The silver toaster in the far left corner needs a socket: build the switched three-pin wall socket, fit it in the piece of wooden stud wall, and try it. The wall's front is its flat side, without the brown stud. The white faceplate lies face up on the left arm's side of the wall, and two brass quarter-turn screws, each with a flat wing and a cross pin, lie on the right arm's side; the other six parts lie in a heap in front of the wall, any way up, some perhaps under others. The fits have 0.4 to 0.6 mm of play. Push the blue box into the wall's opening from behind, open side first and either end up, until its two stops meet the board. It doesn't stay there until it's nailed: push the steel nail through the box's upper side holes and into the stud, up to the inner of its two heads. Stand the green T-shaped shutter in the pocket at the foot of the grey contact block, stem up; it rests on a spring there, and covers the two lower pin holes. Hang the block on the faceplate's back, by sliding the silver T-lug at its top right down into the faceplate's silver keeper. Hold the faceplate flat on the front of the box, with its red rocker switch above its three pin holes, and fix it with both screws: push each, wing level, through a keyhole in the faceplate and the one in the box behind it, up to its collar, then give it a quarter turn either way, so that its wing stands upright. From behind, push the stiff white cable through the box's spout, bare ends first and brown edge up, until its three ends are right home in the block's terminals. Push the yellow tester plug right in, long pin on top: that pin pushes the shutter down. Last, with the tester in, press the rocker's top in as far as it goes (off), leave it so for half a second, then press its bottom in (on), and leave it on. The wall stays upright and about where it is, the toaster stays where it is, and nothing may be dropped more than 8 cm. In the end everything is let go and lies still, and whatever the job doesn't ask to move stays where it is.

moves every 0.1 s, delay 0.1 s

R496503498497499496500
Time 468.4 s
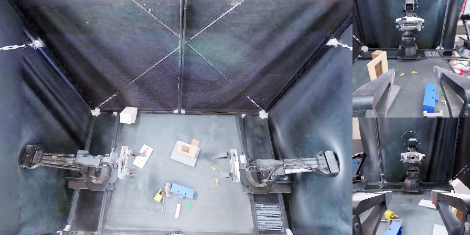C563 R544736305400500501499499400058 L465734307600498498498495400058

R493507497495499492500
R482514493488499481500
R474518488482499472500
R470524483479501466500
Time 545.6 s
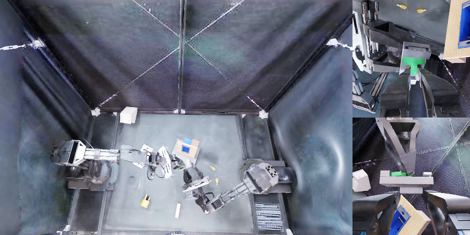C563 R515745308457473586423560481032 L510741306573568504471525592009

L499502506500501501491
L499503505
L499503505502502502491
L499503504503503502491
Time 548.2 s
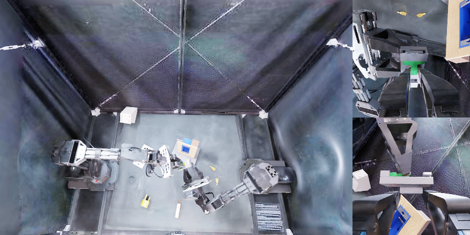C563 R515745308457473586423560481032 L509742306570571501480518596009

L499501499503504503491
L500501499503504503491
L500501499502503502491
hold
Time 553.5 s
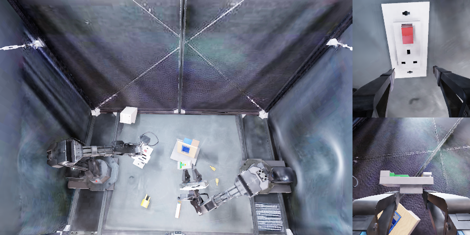C563 R516745308471461587421561501032 L447799330507599509588498452057

L495503502
L497502501
L498501501
hold
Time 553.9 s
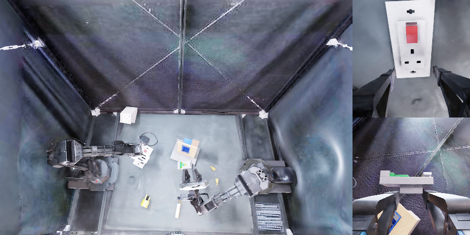C563 R516745308471461587421561501032 L446800330505599509588500453057

hold
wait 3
L500503500
L501507501
L502514502
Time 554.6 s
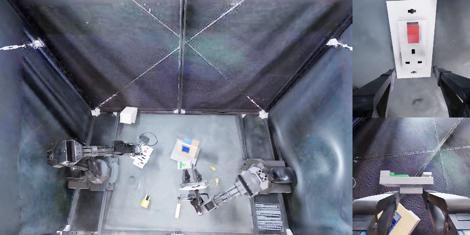C563 R516745308471461587421561501032 L446800330505599509588500453057

L503519503499500500500
L502520502
L502517502
L501512501
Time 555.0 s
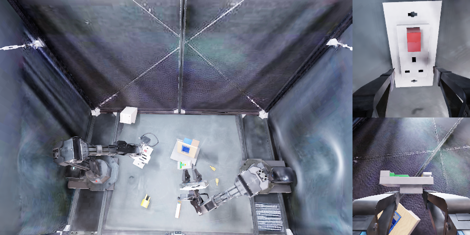C563 R516745308471461587421561501032 L447807331505600509588500453057

L500508500
L500504500
L500502500
hold
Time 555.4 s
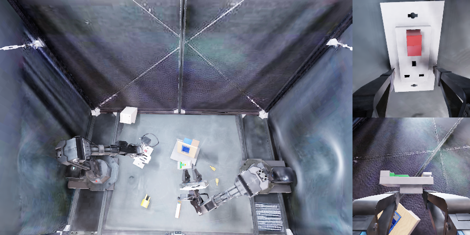C563 R516745308471461587421561501032 L447809331505599509588499453057

L499502500
L499502500
L499502499
L500502500
L499502499
L499502499
L499502499
L499502499
L500502500
L499502499
L499502499
L499502499
L499501499
hold
L499501499500501500460
L499501499500501500460
L499501499500501500460
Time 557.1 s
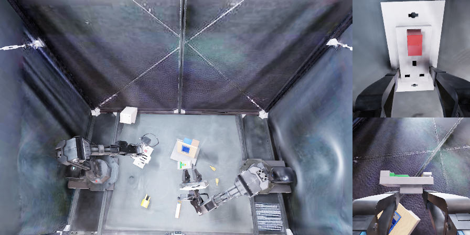C563 R516745308471461587421561501032 L447809331505599509588499453043

L499501499500501500460
L500500500500501500460
L500501499500501500460
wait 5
L500498500
L499495499
L500484499
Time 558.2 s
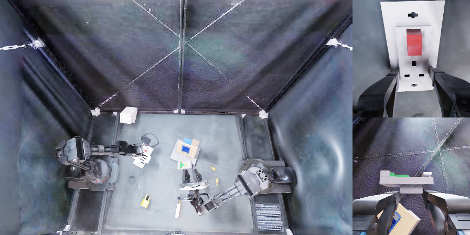C563 R516745308471461587421561501032 L447809331505600509588500453042

L500474499
L510455494501506496490
L520440488502511493490
L530434475503519488490
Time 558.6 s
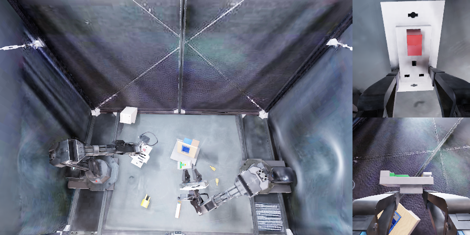C563 R516745308471461587421561501032 L446799331505600509587500451042

L537434464504526485490
L540435459504529483490
L541434457505530482490
L541434458505529482490
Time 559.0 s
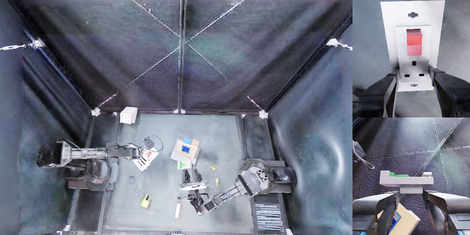C563 R516745308471461587421561501032 L457779320522597509569491428042

L541435457506529482490
L543436457506528482490
L545436456506527482490
L550441456507526484490
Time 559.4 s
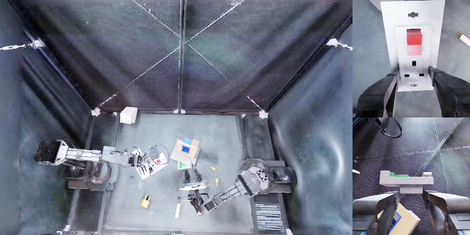C563 R516745308471461587421561501032 L471759306542591505539487409042

L554446456508525485490
L556453455509524487490
L557458454510523488490
L543471474508516491490
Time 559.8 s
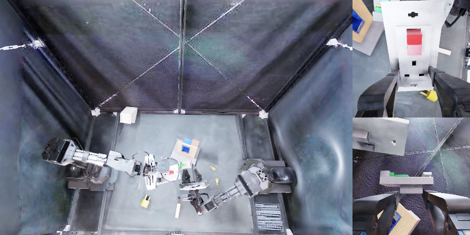C563 R516745308471461587421561501032 L486745294554584500513492401042

L529482494504510493490
L516488506501504495490
L511490509500501496490
L506489504499500496490
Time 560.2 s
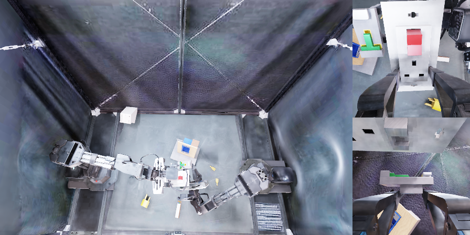C563 R516745308471461587421561501032 L497742290557582498498500400042

L505488499499501496490
L504488498499501496490
L503488497499501497490
L503489498499501497490
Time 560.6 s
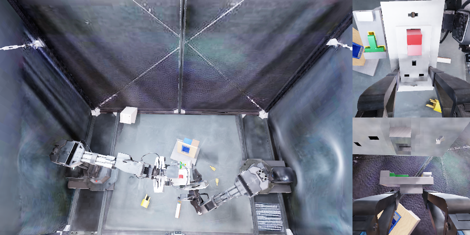C563 R516745308471461587421561501032 L498742291558582499498500400042

L503488498499501497490
L502490499500501497490
L502493499
L501495500
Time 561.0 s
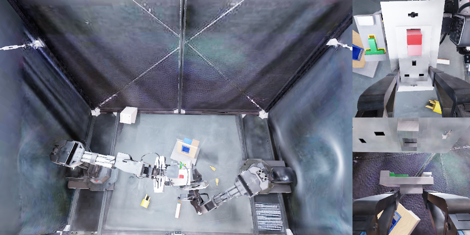C563 R516745308471461587421561501032 L499740290559581498497499400042

L500497499
L499497499
L499498499
L499498499
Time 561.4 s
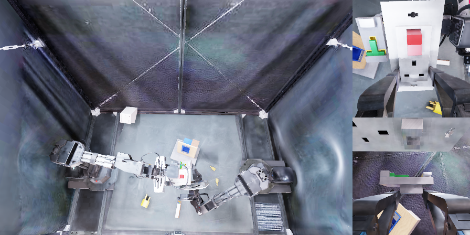C563 R516745308471461587421561501032 L499740290560580498497499400042

hold
hold
hold
hold
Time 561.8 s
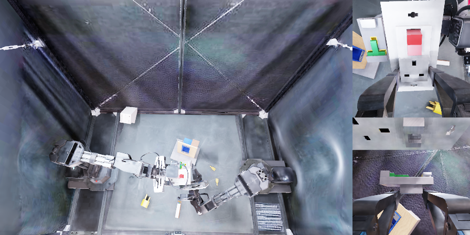C563 R516745308471461587421561501032 L499739290560580498497499400042

hold
L501500503498498500490
L501499507496496501490
L502498516493490501490
L504498526490485502490
L507500528489484502490
L509503527490486502490
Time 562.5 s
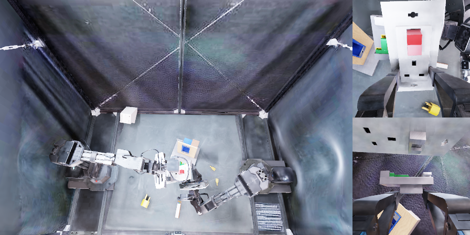C563 R516745308471461587421561501032 L499738295560580498508491401042

L510508517494491502490
L509512510497496502490
L507510504
L505507502
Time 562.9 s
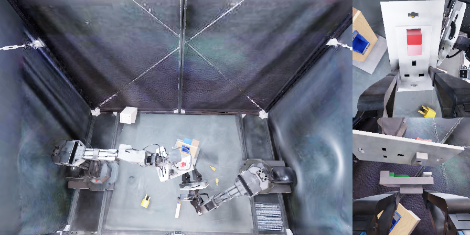C563 R516745308471461587421561501032 L502738301560580498517485403042

L503507502
L502506502
L502506502
L502507502
L502505503
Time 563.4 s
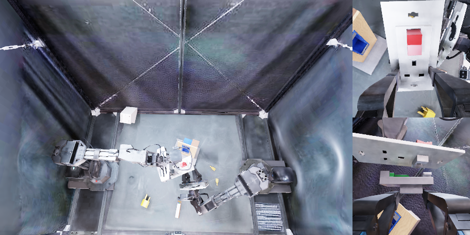C563 R516745308471461587421561501032 L502739301560580498517484403042

L501503501
L500502501
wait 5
L500502500
L501503500
L502505500
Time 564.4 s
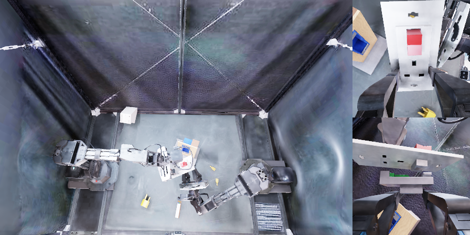C563 R516745308471461587421561501032 L503740301559581498518484403042

L502505500
L502506500
L502507501
L502508501
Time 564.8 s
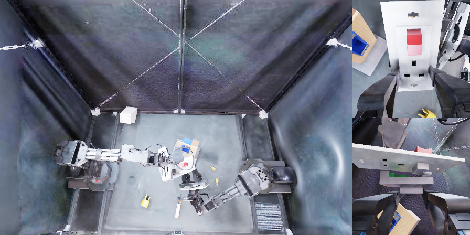C563 R516745308471461587421561502032 L504741301560580498517484403042

L502507501
L501507500
L500505500
L499503500
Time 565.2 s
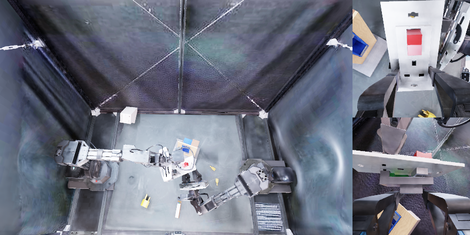C563 R516745308471461587421561501032 L504742301559580498517484403042

L499503500
L499503500
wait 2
L500501501
hold
L500500503
L500500504
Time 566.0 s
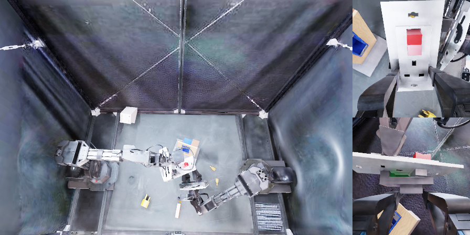C563 R516745308471461587421561501032 L504742301559580498517484403042

L501500506
L501500506
L500499505
L500499504
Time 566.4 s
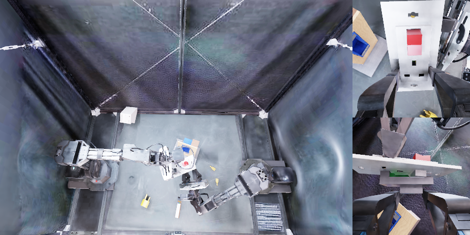C563 R516745308471461587421561501032 L504743303559581498517484403042

L500499503
L500499503
L501499503
L500499503
L500499502
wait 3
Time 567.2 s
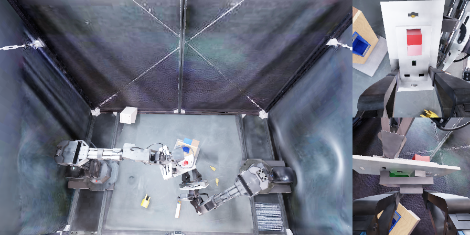C563 R516745308471461587421561502032 L504743303559581498517484403042

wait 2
L502498500
L502498501501501500490
L503498501502502500490
L503498501503504500490
L504498501503504500490
L503498501503504500490
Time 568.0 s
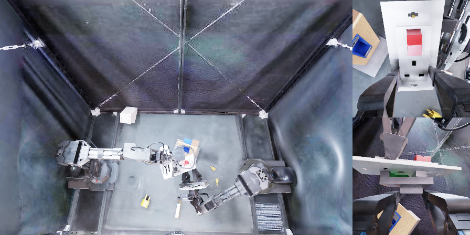C563 R516745308471461587421561502032 L505742304558581498515487402042

L502499501503505500490
L502499501503505499490
L502499501503505499490
L503499501503504499490
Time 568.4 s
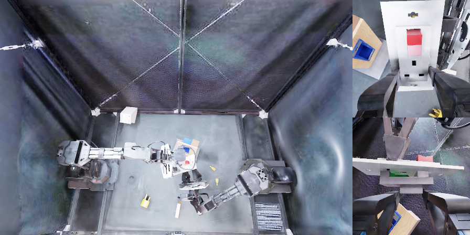C563 R516745308471461587421561502032 L505742305558581498509491401042

L503499500503504500490
L503498501503504500490
L502499500502504500490
L501500500502503499490
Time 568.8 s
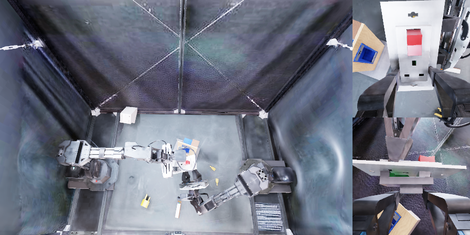C563 R516745308471461587421561502032 L506741306558581498505494400042

hold
hold
hold
hold
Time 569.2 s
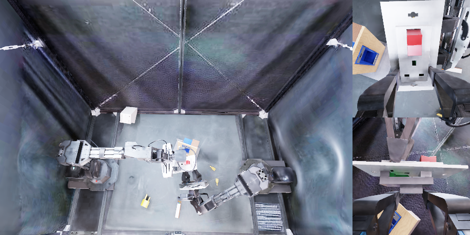C563 R516745308471461587421561501032 L506741306559581498503496400042

hold
hold
hold
hold
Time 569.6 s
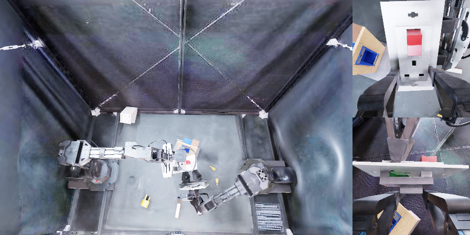C563 R516745308471461587421561501032 L506741306559581499503496400042

L499501498
L499500498
L499500498
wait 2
L500499499
L501498499500501500490
L503498500501502500490
L504497500502504500490
L505497501502503500490
L506497500
L505497500
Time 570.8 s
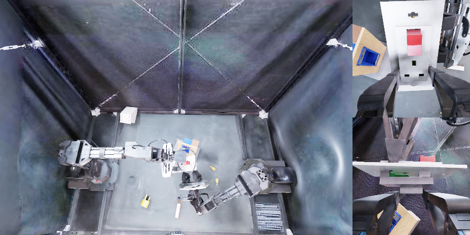C563 R516745308471461587421561502032 L506741306558581498499499400042

L505497499
L505497499
L505497499
L504498500
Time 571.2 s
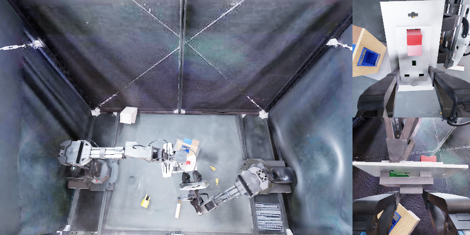C563 R516745308471461587421561502032 L507741306558581498499499400042

L503499500
hold
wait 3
R499499501500500500527
R499499501500500500527
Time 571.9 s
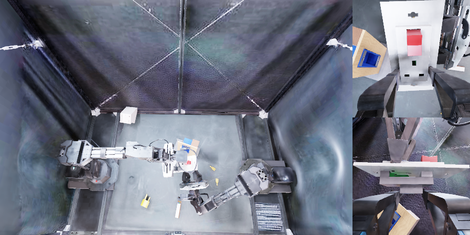C563 R516745308472461587421561502033 L507741306558581498499499400042

R499500500500500500523 L500498499
R501500500500501501505 L499497500
L499498500
L499498500
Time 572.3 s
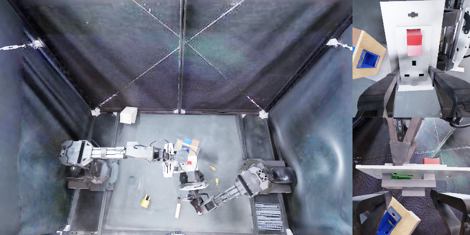C563 R515745308471461587421561501058 L508741306558581498499498400042

hold
R501502498 L499498501
R502504495 L499498500
R505509483 L499498500
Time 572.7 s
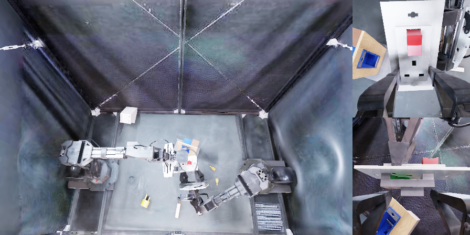C563 R516745308472461587421561502058 L508741306558581498499499400042

R508514472 L499498500
R519526474484497496500 L499498501
R529537484468497492500
R537543499454497489484
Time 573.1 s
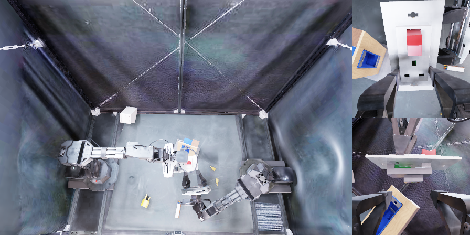C563 R520751302472471591422563496058 L508741306558581498499499400042

R542546509449497488484
R545548514447497489491 L501502500501499500490
R547550514447497490500 L502504500502497500490
R549551513447498491500 L504509500504492500490
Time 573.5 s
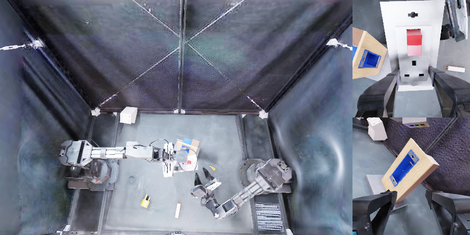C563 R534766305468532589432558455043 L508740307559581500500499400042

R551553513448498491500 L506516499506488501490
R555556511450498495500 L509523499508485501490
R558559509452499498500 L510530499510483501490
R546557507463500501500 L510532500511482500490
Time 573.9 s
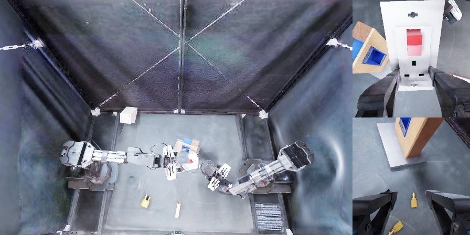C563 R552784311472581551438525426043 L510742307559579514518505402041

R533556507474502503500 L510533501512482499490
R516543504486501502500 L509534502513482498490
R506531503494500500500 L508533503513482497490
R503519501 L508533503514482495490
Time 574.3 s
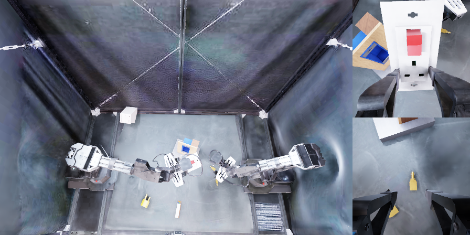C563 R561798314469591527436501423043 L513749307557575534539512409041

R504512499 L507533503515481494490
R505509500 L506534504516481492490
R505508499 L505533504517482491490
R505507500 L505532503518483488490
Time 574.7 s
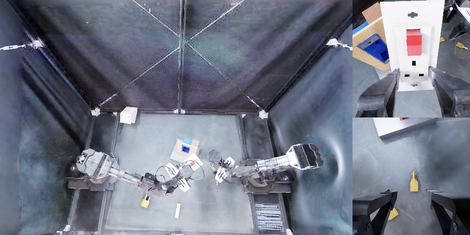C563 R561801314469592525437500422043 L516760307552561560564518426041

R505507499 L505532504519483486490
R504506500 L505529504520484485490
R503504500 L506527503520485484490
L505523503519487483490
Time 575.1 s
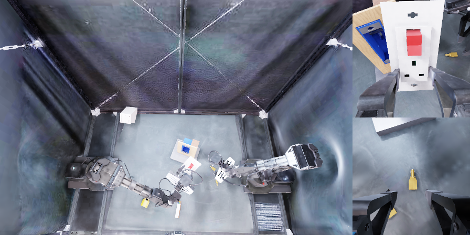C563 R562802314470592525437501422043 L518770308546542578580517443041

L504523502518488482490
L503522503517490481490
L501522503517491480490
L504515512514494486490
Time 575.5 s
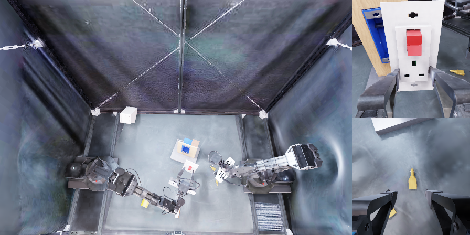C563 R562803314470592525437501422043 L520780309539513591592505461041

L507508519510497492490
L506503519506499497490
L504500520504498499490
L501500514503498500490
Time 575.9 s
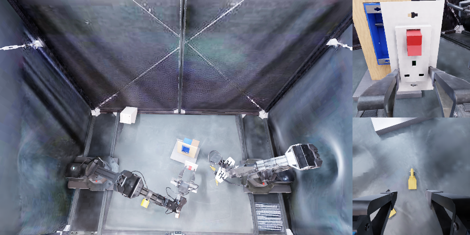C563 R562803314471592525437501422043 L522783312537501593593499463041

L500500507
L499501504
L499501503
L499500503
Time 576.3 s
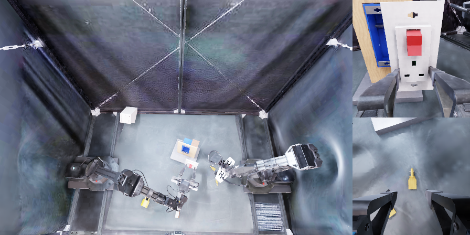C563 R562803314471592525437501422043 L522783314536501593593499464041

L498500504
L499500503
L499500502
hold
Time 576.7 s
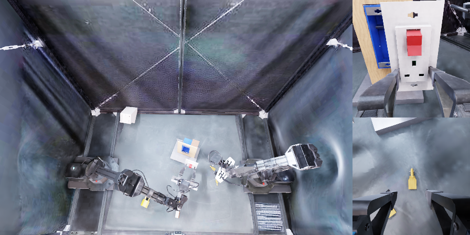C563 R562803314471592525437501422043 L522783315536499593593499464041

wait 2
L496501503
L493500505
L485499511499500501490
L479496515
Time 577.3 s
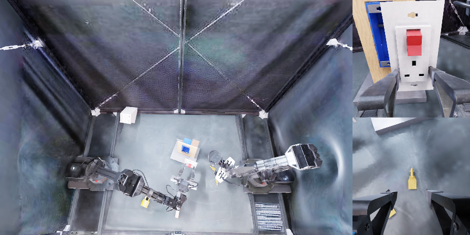C563 R562803314471592525437501422043 L520784316536499593593501464041

L476492519
L474491520498501499490
L482492522
L491493523
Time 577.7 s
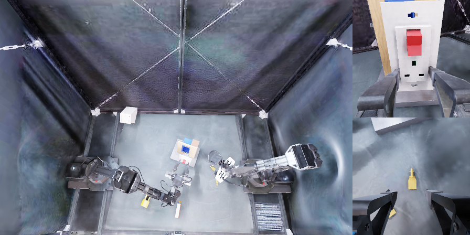C563 R562803314471592525437501422043 L513784322536500593593500464041

L498494520
L501495516
L501495509
L501495505
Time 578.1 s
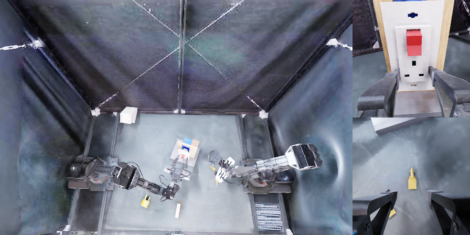C563 R562803314471592525437501422043 L512784328536501593593501463041

L500495502
L499495501
L499494501
L499495501
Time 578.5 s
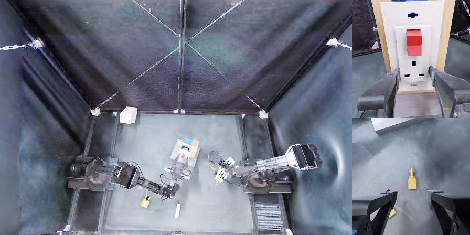C563 R562803314471592525437501422043 L512784329537501593593501463041

L499496501
L499498500
hold
hold
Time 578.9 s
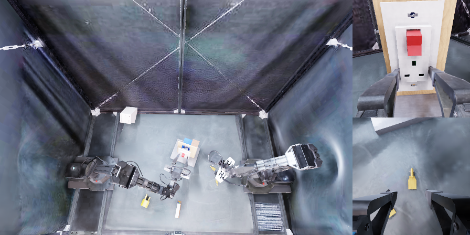C563 R562803314471592525437501422043 L512783329537501593593500463041

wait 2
L500500500
L501500501
L501500504
L501500507
L502500510
L503499510
L503499509
